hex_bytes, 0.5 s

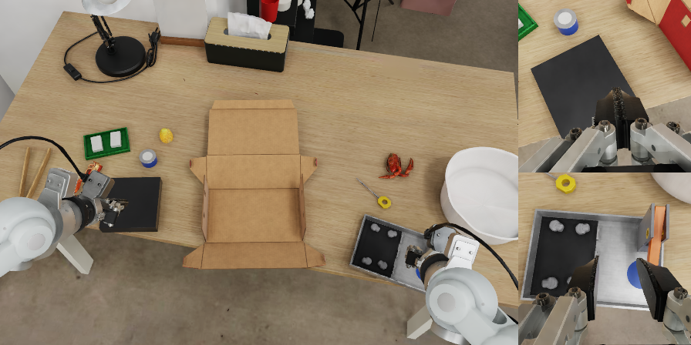R 342 933 323, 16 85 51, 96 -1 -29, 35. L -288 898 419, 25 83 50, 91 -3 -40, 0. Camera 1049, 0 88 48, 100 0 0

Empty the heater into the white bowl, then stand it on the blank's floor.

8739868C37BA86689AA437FC80C80B7F98057FEFFF
